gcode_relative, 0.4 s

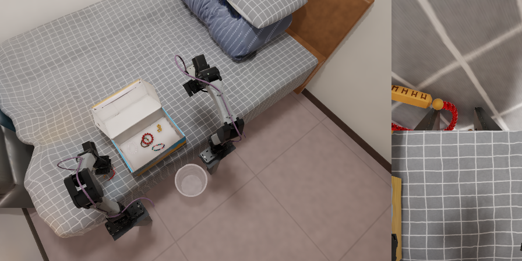R 276 -359 507, 47 -1 -88, -1 -100 0, 90. L 281 253 221, -4 -6 -100, 84 -55 -1, 23. Camera -243 28 1460, 31 -23 -92, -60 -80 0

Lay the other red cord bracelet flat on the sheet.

T1 G91 G1 X42.3 Y-44.6 Z21.9 A-1.4 B-6.2 C-6.7 S89.6
T2 G91 G1 X-1.5 Y5.5 Z44.1 A-1.3 B1.3 C0.6 S24.1
